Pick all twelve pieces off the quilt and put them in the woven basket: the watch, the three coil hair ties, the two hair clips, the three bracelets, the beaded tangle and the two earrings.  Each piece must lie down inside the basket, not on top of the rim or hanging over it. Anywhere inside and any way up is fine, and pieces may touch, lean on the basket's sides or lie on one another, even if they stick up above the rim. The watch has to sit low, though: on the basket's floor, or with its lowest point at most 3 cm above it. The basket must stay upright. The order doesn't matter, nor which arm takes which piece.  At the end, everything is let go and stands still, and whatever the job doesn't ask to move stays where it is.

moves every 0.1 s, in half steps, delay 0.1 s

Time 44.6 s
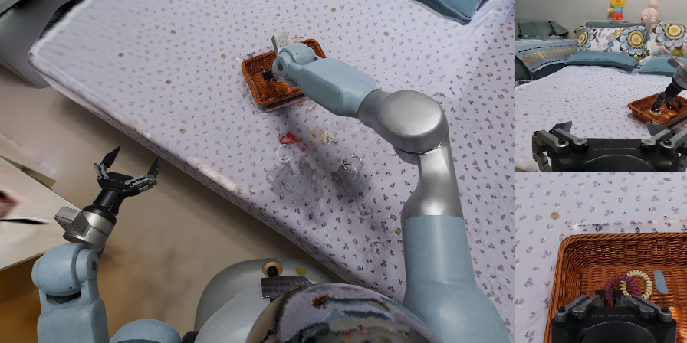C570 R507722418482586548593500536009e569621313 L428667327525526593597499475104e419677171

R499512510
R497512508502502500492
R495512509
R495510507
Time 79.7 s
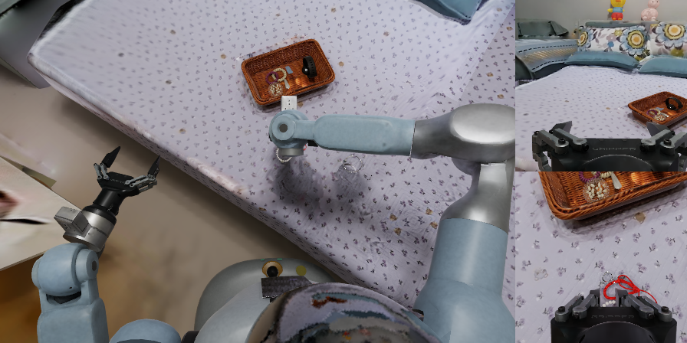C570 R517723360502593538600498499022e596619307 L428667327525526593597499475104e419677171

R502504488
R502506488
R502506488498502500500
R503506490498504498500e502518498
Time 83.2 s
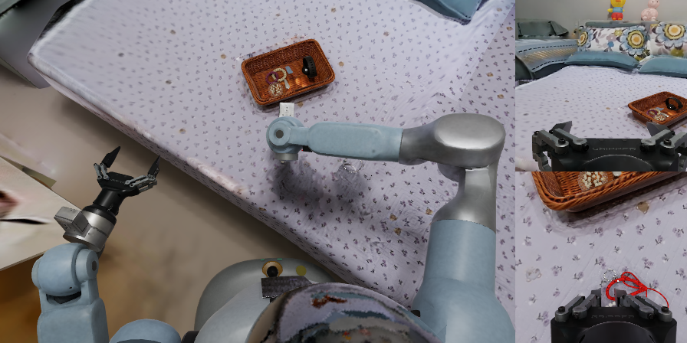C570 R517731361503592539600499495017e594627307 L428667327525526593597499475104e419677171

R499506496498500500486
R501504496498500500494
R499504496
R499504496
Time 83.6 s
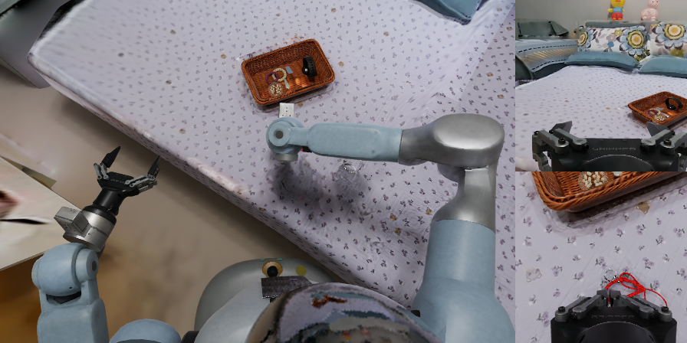C570 R517732361503592539600499495005e595627307 L428667327525526593597499475104e419677171

R499504496
R499490496
R499474496
R500446500
R499426504
R497450507
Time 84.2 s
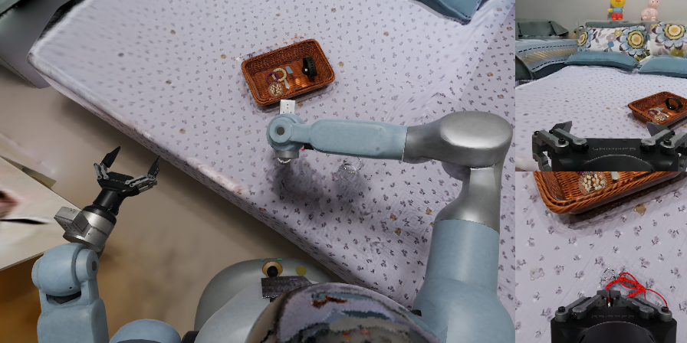C570 R517726360503593537600499495005e596625307 L428667327525526593597499475104e419677171

R499482504e506502497
Re504508497
hold
hold
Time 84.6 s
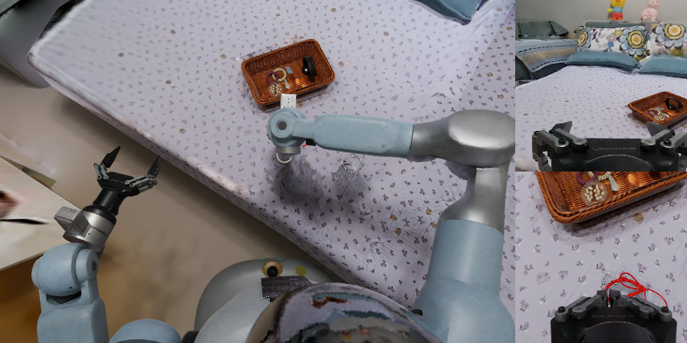C570 R517722361503593538600499495005e597623306 L428667327525526593597499475104e419677171

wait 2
R495478523502496500497
R492460544504494499497
R488452560506496501497
R486458561506494501497
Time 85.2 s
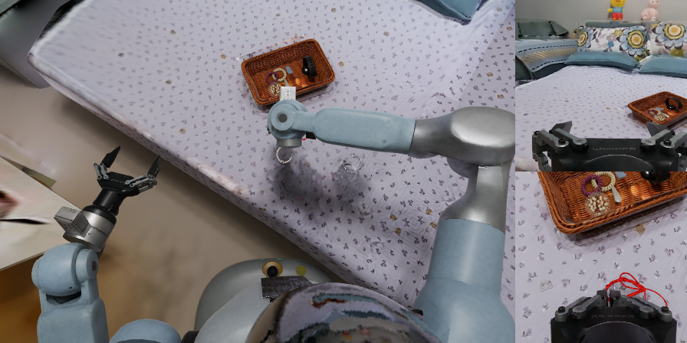C570 R516717366502592539600499498005e596621307 L428667327525526593597499475104e419677171

R489464562506494501497
R489468566506494501497
R490476568504494501497e481510507
R490480572504496499497e477514507
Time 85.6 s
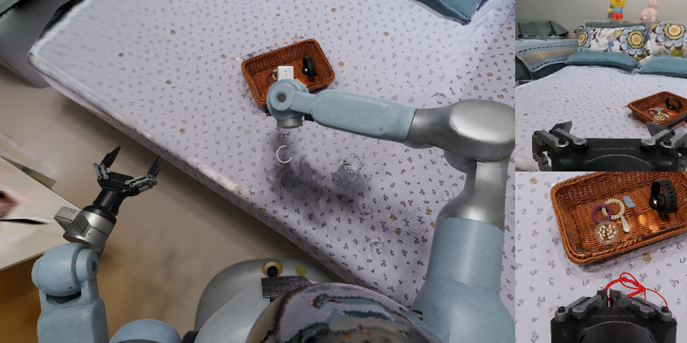C570 R513709380499590543600499505005e592619308 L428667327525526593597499475104e419677171

R488490570504496501497
R488492568506496501497
R492498570504496499497
R490504570504494499497
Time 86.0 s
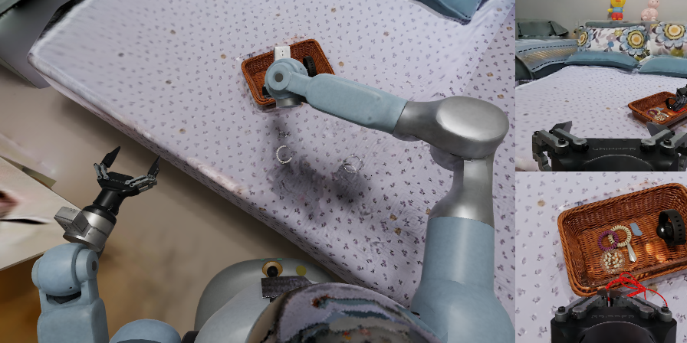C570 R510708392497589545600500508005e588620310 L428667327525526593597499475104e419677171

R494512572506496499497
R496518569504496499497
R493526564504496499497
R497530563504496499497
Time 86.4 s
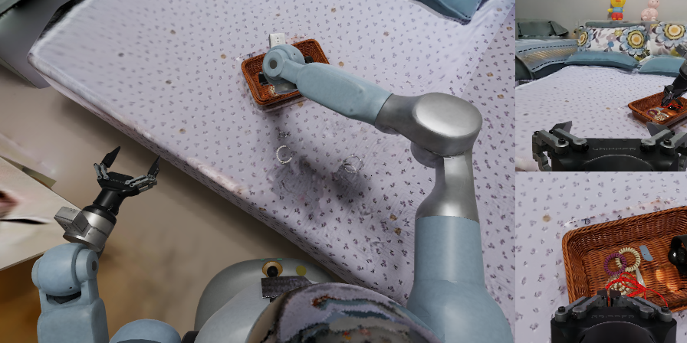C570 R507710408494587549599499514005e578622312 L428667327525526593597499475104e419677171

R499540551502496500497
R502536542504498499497
R503532532
R503520518
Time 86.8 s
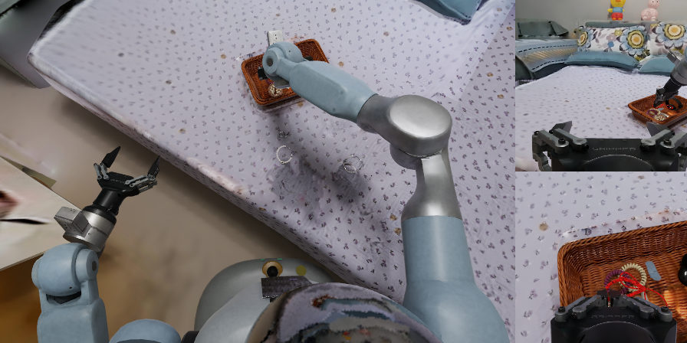C570 R506717416492586550599499517005e571626313 L428667327525526593597499475104e419677171

R502516514502498500497
R500518514e482498501
R499520510e478498501
R500512512
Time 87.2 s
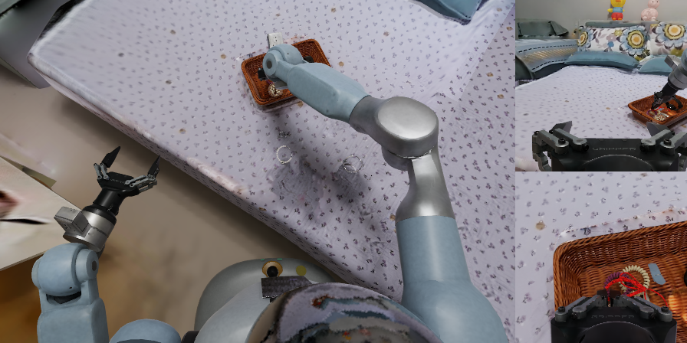C570 R506721418491586550598499518005e567627313 L428667327525526593597499475104e419677171

R502508514502498500497
R499512510
R501514508
R497512508
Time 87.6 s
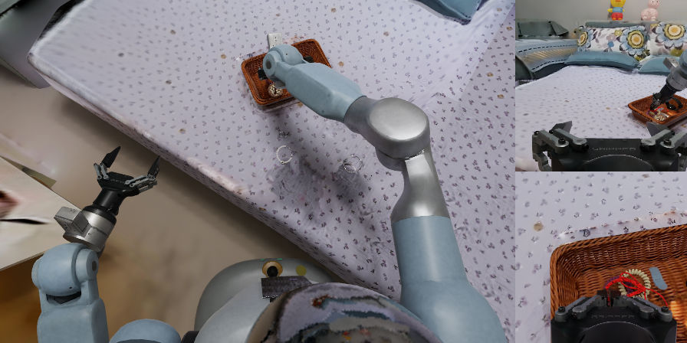C570 R506723420491585551598499519005e565628313 L428667327525526593597499475104e419677171

R501508504502500500519
R500504502502500500519
R500502500500498500514
hold
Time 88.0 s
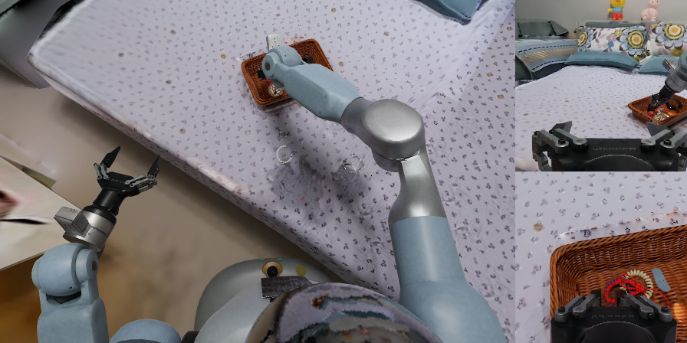C570 R505724421490585552598499520022e563629312 L428667327525526593597499475104e419677171

hold
hold
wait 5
R501476482
R503452465498500498500
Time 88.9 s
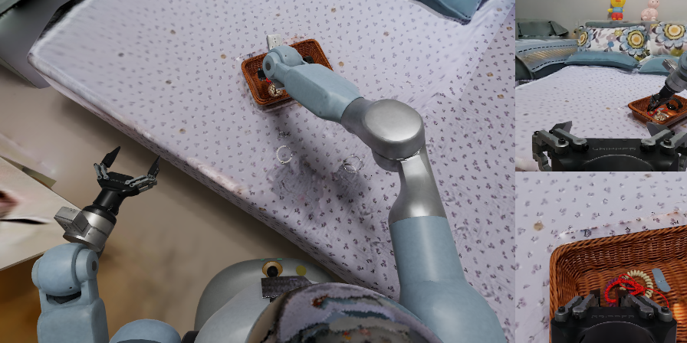C570 R506723420491585551598499520022e565628312 L428667327525526593597499475104e419677171

R498440456496496501500
R491442449496494501500
R496454442
R495460436496496501500
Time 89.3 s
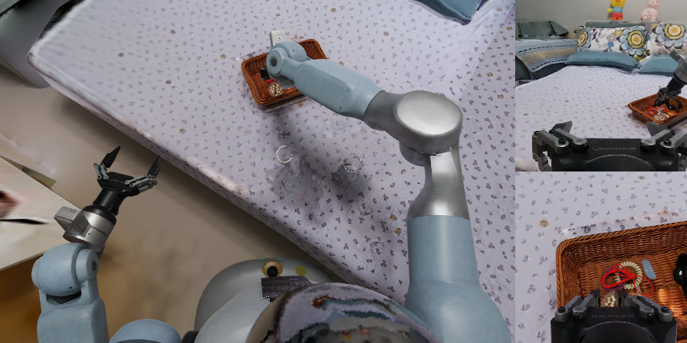C570 R508712411492587549598498520022e577620312 L428667327525526593597499475104e419677171

R496474428496496501500
R498480430498496500500
R497492424496496501500e541474490
R499496423496496501500e537476489
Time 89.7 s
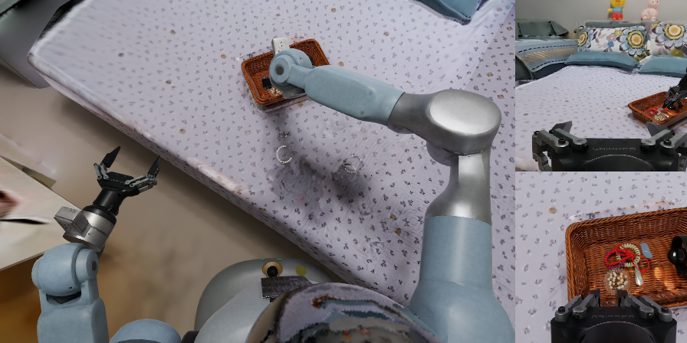C570 R509708397491588547598499521022e587616310 L428667327525526593597499475104e419677171

R503504425496496499500
R503512425496496499500
R501514425
R503516425496496499500
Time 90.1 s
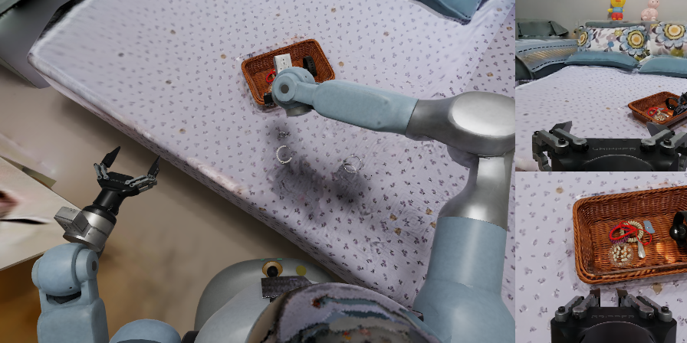C570 R511710384491589545597498523022e593614308 L428667327525526593597499475104e419677171

R503522425494496499500
R506524428
R506526428496496501500
R503528425494496499500
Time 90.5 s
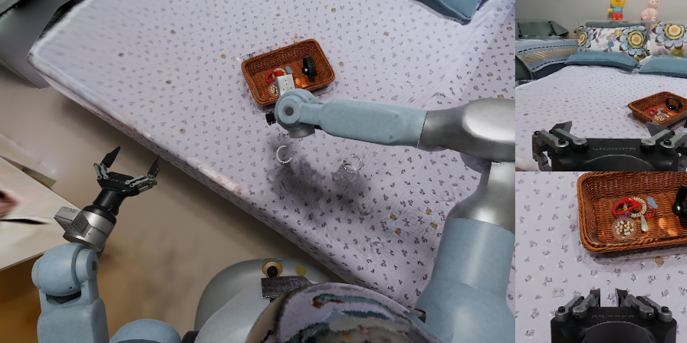C570 R512713370491590543597499524022e598614306 L428667327525526593597499475104e419677171

R506528428
R504530427496496499500e525532488
R506528432496496499500e524536486
R502522441
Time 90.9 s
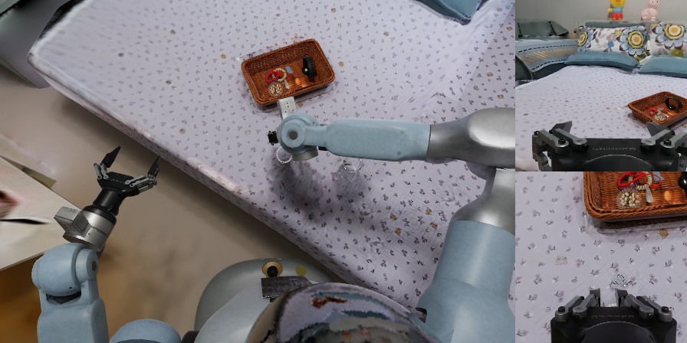C570 R514719357491591540597498526022e602618304 L428667327525526593597499475104e419677171

R500516456496498501500
R500510474
R503508479
R505508477
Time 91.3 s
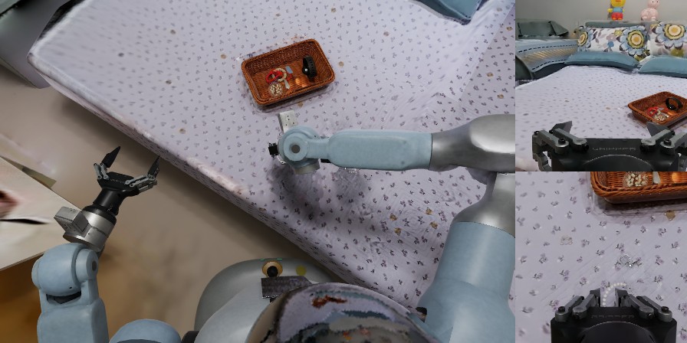C570 R514722350491592538596499527022e604621303 L428667327525526593597499475104e419677171

R502510473
R501508480
R501508482
R504508483
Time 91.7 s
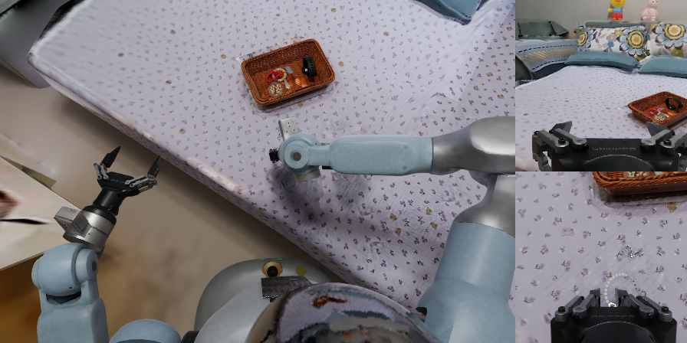C570 R514723345491592538596499527022e605622302 L428667327525526593597499475104e419677171

R504506483498498500500
R502506484
R501504490
R499502494e502512498
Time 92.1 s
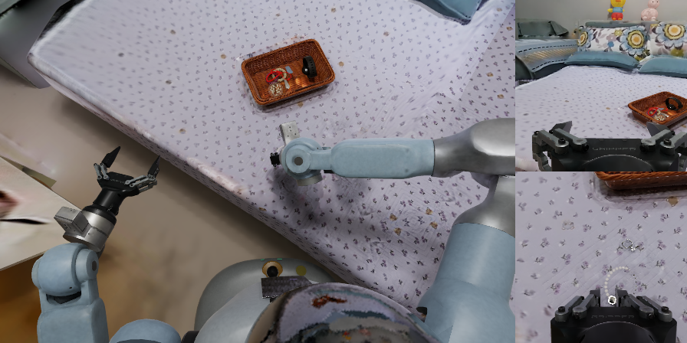C570 R515724343490592538596499528022e606622302 L428667327525526593597499475104e419677171

hold
hold
hold
hold
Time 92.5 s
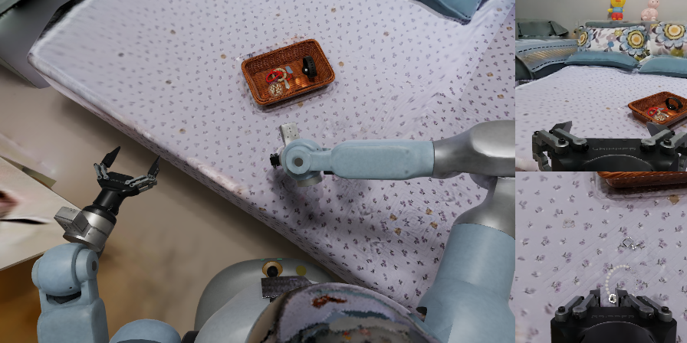C570 R515725343490592537596499528022e606623301 L428667327525526593597499475104e419677171

R500506502
R499510504
R499512504
R497512505
R497514505
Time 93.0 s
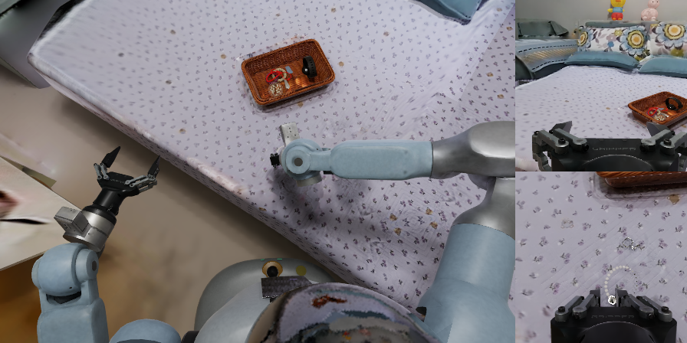C570 R515726344490592538596499528022e606624302 L428667327525526593597499475104e419677171

R497514505
R498514502
R498514502
R498514502
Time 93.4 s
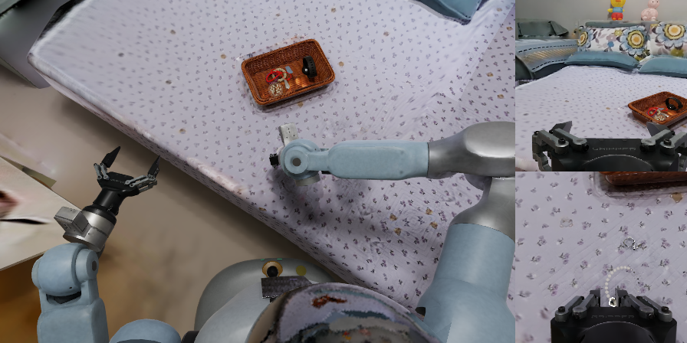C570 R515729344490592538596499528022e605626302 L428667327525526593597499475104e419677171

R498512500
R498510500
R498510500
R498510500
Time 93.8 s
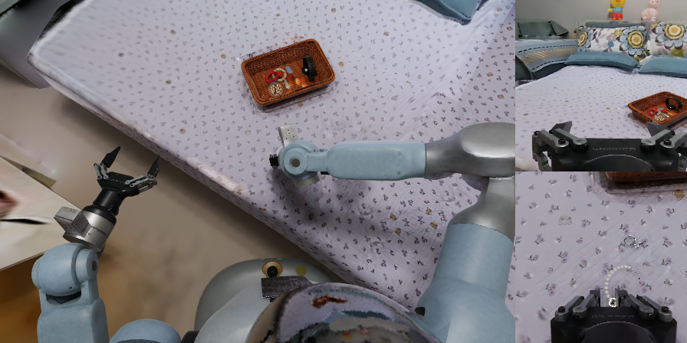C570 R515731345490592537596499528022e605626302 L428667327525526593597499475104e419677171

R498510498
R500512498
R499516496
R500500500
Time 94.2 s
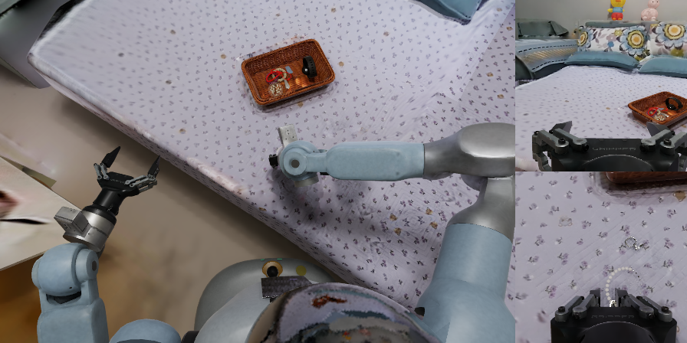C570 R514731346490592539596499528022e605627302 L428667327525526593597499475104e419677171

R500500500500500500500
R500500500
hold
R500504498500500500493
